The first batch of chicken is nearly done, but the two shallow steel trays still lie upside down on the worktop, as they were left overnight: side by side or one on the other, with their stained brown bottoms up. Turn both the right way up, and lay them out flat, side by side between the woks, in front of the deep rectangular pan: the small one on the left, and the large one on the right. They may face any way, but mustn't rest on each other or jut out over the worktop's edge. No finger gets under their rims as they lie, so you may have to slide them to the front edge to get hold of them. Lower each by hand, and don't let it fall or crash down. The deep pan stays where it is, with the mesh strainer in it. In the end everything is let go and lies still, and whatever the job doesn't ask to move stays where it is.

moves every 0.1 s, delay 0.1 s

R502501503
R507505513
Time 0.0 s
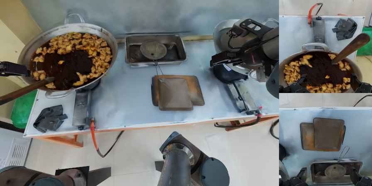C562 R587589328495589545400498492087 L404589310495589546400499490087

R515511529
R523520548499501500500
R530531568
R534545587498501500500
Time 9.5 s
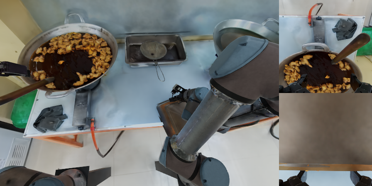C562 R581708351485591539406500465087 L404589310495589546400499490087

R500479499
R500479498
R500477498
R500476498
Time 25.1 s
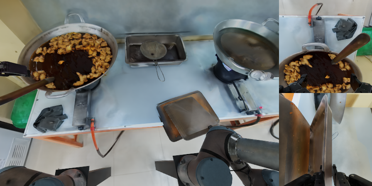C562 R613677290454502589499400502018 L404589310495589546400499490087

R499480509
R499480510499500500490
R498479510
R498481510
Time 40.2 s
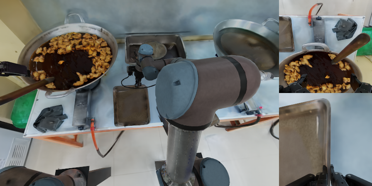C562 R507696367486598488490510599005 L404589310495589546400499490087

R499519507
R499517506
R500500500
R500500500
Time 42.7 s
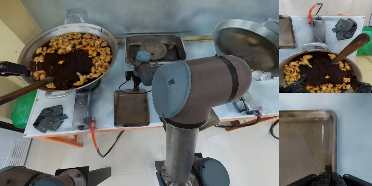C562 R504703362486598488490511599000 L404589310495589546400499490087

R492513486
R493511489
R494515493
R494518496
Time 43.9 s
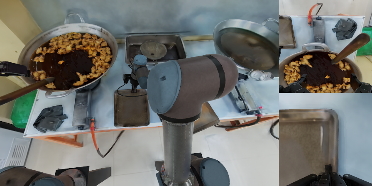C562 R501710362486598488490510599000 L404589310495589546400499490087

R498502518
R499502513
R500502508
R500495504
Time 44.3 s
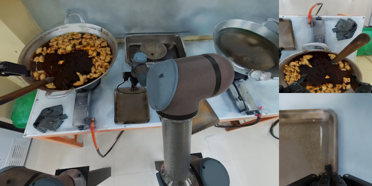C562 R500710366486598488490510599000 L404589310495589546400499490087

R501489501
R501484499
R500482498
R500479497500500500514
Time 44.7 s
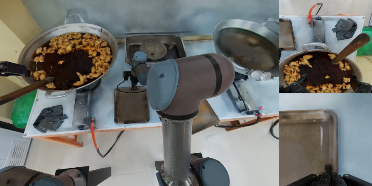C562 R500708367486598488490511599000 L404589310495589546400499490087

R501479496
R501477495
R501480495
R502480494
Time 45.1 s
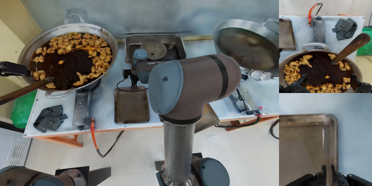C562 R500703366486598488490511599013 L404589310495589546400499490087

R502479493
R503478491
R503480492
R503480492500500500506
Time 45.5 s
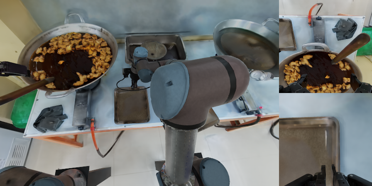C562 R501699365486598488490511599014 L404589310495589546400499490087

R503480491500500500506
R503479491500500500506
R503481492500500500506
R503480492500499500509
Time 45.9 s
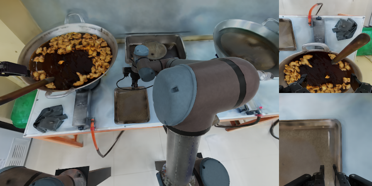C562 R502694363486598488490511599020 L404589310495589546400499490087

R503480491500499500508
R504479491500500500508
R503481492500500500508
R504481492500500500510
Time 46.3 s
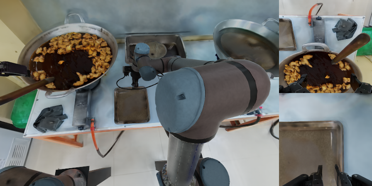C562 R502689361486598488490511599027 L404589310495589546400499490087

R504480491501500500509
R504479491501500500509
R503481492501500500509
R503480492500500500509
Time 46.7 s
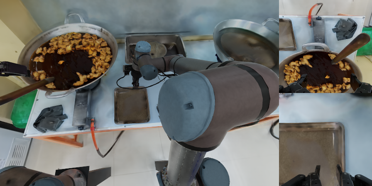C562 R503684359486598488490511599036 L404589310495589546400499490087

R503480491500500500508
R504479491500500500508
R503481491500500500508
R504481491500500500510
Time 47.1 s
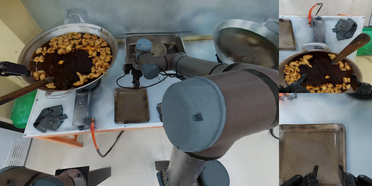C562 R504680357486598488490510599044 L404589310495589546400499490087

R504480491500500500509
R504479491500500500509
R503481492500500500509
R503481492500500500510
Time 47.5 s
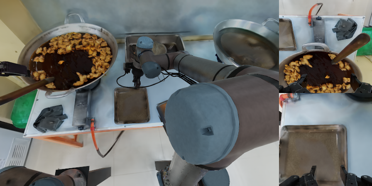C562 R505675355486598488490511599053 L404589310495589546400499490087

R503480491500500500509
R503479491500500500509
R503481492500500500509
R503481491500500500509
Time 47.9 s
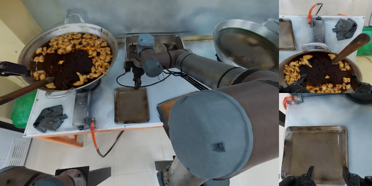C562 R505670353486598488490511599062 L404589310495589546400499490087

R504480491500500500508
R504479491500500500508
R503481492500500500508
R503481492500500500510
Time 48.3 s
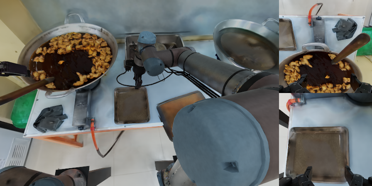C562 R506665351486598488490511599070 L404589310495589546400499490087

R503480492500500500509
R504479491500500500509
R503481492500500500509
R503486494
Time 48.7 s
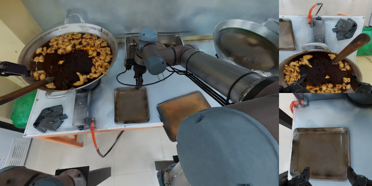C562 R507661349486598488490511599078 L404589310495589546400499490087

R502491497
R501494499
R500497500
R500498500
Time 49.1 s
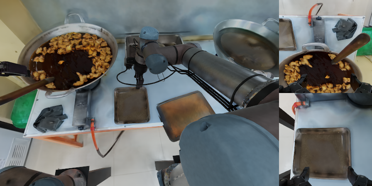C562 R507658348486598488490511599079 L404589310495589546400499490087

hold
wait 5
R503499501
R512497502501499501500
R526493505502499502500
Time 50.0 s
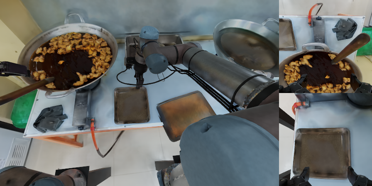C562 R507658348486598488490511599079 L404589310495589546400499490087

R543488507503498503500
R560483508504498504500
R577479508506497505500
R592476505507496505500
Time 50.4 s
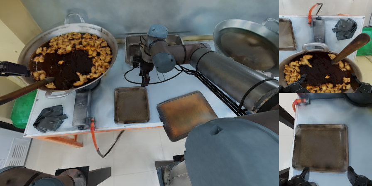C562 R516655350484598490488508599079 L404589310495589546400499490087

R603474500509495506500
R612473494510495506500
R617473486512494505500
R619474477513494504500
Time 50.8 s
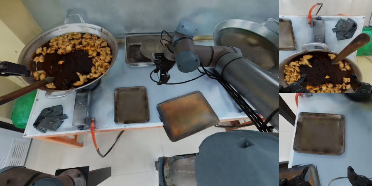C562 R540649351480598496485500599079 L404589310495589546400499490087

R617476469514494503500
R613479462515494501500
R607483456516494500500
R599487451516494498500
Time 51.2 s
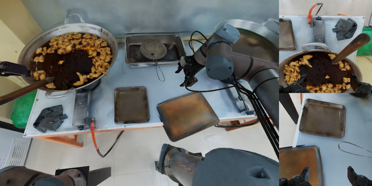C562 R569642344477597507480489597079 L404589310495589546400499490087

R590490448516494496500
R580494447515495495500
R571497448514495494500
R561500450513495493500
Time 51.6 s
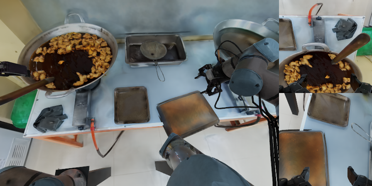C562 R592639333479596519475476594079 L404589310495589546400499490087

R552502454512496492500
R543503459510496492500
R534504466508497493500
R526504473506498494500
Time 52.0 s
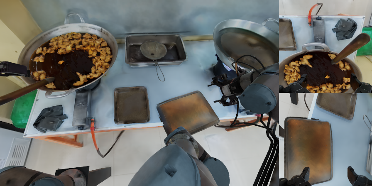C562 R605639321484595528469468590079 L404589310495589546400499490087

R518503480504498496500
R511503487503499497500
R506502493
R503502496
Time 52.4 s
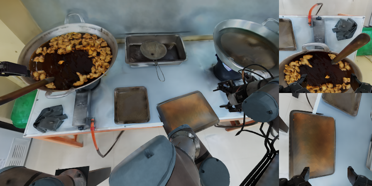C562 R610640316488594532467466588079 L404589310495589546400499490087

R501501498
hold
hold
hold
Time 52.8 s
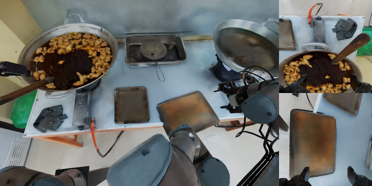C562 R611640315488594532466466588079 L404589310495589546400499490087

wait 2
R501502500499500501500
R506507499499499502500
R513515497498498504500
R521525494498497507500
R529535490498496510500
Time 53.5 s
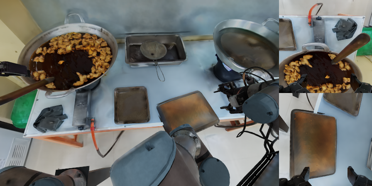C562 R612642315486594531466466588079 L404589310495589546400499490087

R536545485498495513500
R540555479499494516500
R542564473501494518500
R542570467504494521500
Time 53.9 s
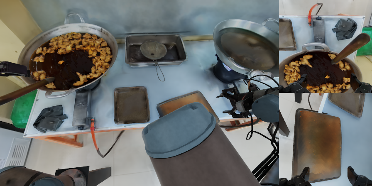C562 R620652312476593529466464587079 L404589310495589546400499490087

R539575462508494523500
R535578458513495524500
R528579455517496524500
R520578453522498524500
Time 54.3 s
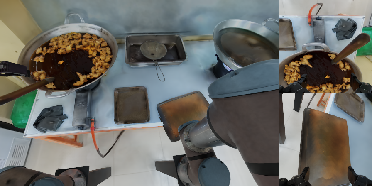C562 R630669303458585532469454583079 L404589310495589546400499490087

R512575454527500523500
R504571456531503521500
R496565461535506519500
R490558466537509516500
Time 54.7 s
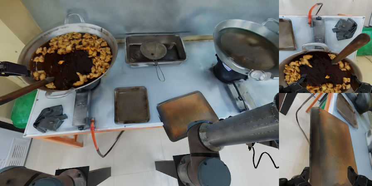C562 R634688292442567547480433571079 L404589310495589546400499490087

R486551473539511513500
R484543480539514509500
R483535486539516506500
R483527492537517503500
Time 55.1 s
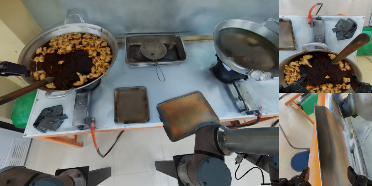C562 R631701285440541569495412548079 L404589310495589546400499490087

R485520497535518501500
R487514500532518499500
R489510503528518498500
R492506504524516497500
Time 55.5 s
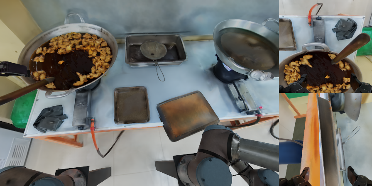C562 R627706283451517586501402520079 L404589310495589546400499490087

R494503504519514497500
R496502504513510498500
R498501502508507499500
R499501502504504499500
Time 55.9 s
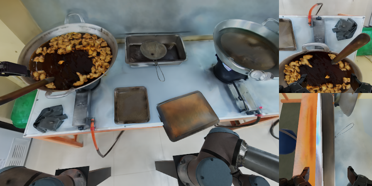C562 R626707284462502592500400503079 L404589310495589546400499490087

hold
hold
hold
hold
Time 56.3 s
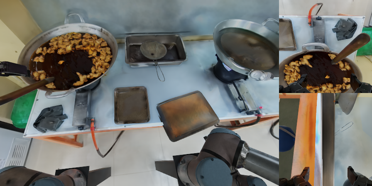C562 R626707284464500593500400500079 L404589310495589546400499490087

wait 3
R498500505
R496500511
R495500513
R494500517
R493500519
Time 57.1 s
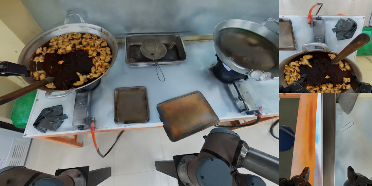C562 R625708286465500594500400500079 L404589310495589546400499490087

R493499518
R493499519
R493499520
R494500519
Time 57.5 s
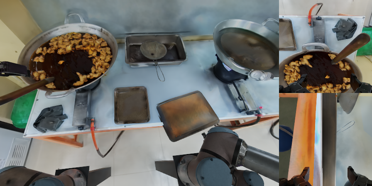C562 R623708291465500594500400500079 L404589310495589546400499490087

R493499520
R493499520
R493499518
R493496519
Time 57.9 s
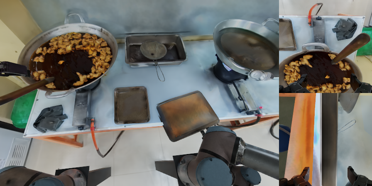C562 R622707295465500594500400500079 L404589310495589546400499490087

R493494519
R493493517
R495494512500500500460
R497496508500500500460
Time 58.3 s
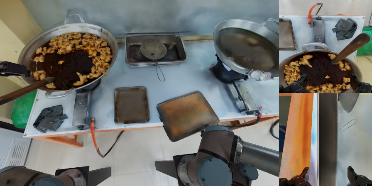C562 R620706300465500594500400500079 L404589310495589546400499490087

R499498504500500500460
R500499502
R500499501500500500460
R500499500500500500460
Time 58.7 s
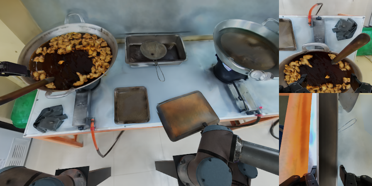C562 R620706301465500594500400500046 L404589310495589546400499490087

R500499500500500500460
R500500500500500500460
R500500500500500500460
hold
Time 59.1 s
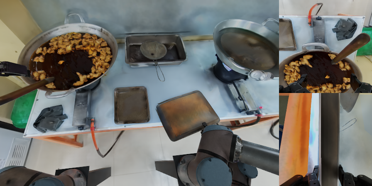C562 R620706301465500594500400500042 L404589310495589546400499490087

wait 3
R500494501
R500488502
R500482504
R500481504
R499479504
R499479505
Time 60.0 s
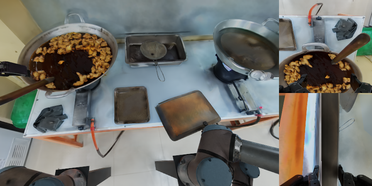C562 R620702302465500594500400500041 L404589310495589546400499490087

R499478505
R499479505
R499479505499500500490
R499478505
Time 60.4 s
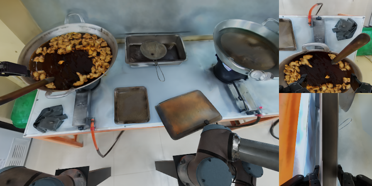C562 R619697303465500594500400500040 L404589310495589546400499490087

R499477505
R500479504
R500478504
R500478504
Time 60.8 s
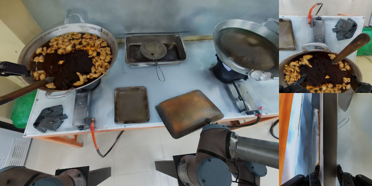C562 R619692304465501594500400501038 L404589310495589546400499490087

R500477505499500499490
R500479505
R499479505
R499478505
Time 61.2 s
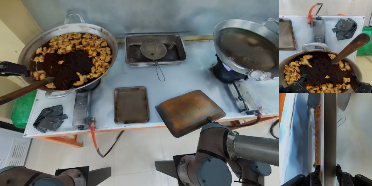C562 R619686305465501594500400501035 L404589310495589546400499490087

R499478505
R499479504
R500479504
R500478504
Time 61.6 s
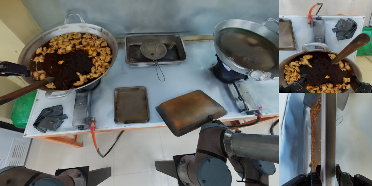C562 R619681307465502594499400502033 L404589310495589546400499490087

R500477505
R500479505499500500490
R500479505
R499479505499500500470
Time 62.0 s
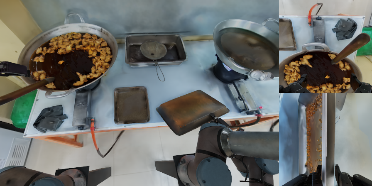C562 R619676308465502594499400502030 L404589310495589546400499490087

R499478505499500500471
R499479504499500500471
R500479504499500499473
R500478504499500499474
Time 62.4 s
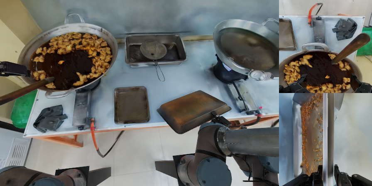C562 R619671309465503593499400503026 L404589310495589546400499490087

R500478504499500499475
R500479504499500499476
R501479504499500499478
R501479504499500500479
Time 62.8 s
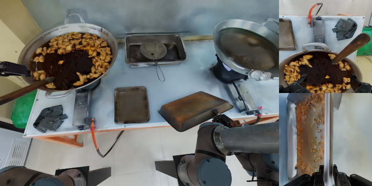C562 R618665310465503593499400503021 L404589310495589546400499490087

R501478505499500500480
R501480504499500500481
R500479504499500499483
R500478504500500499484
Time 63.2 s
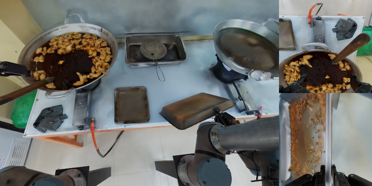C562 R618660311465504593499400504016 L404589310495589546400499490087

R500477505500500499485
R500479504500500499486
R501479505499500499488
R501479504499500499489
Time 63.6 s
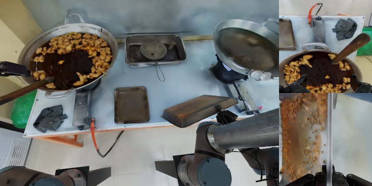C562 R618655312465504593499400504010 L404589310495589546400499490087

R501478505499500499491
R501479504499500500492
R501485503499500500494
R500490502500500500495
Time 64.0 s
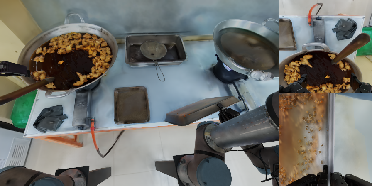C562 R618650313465505593498400505005 L404589310495589546400499490087

R500494501500500500495
R500497500500500500495
hold
hold
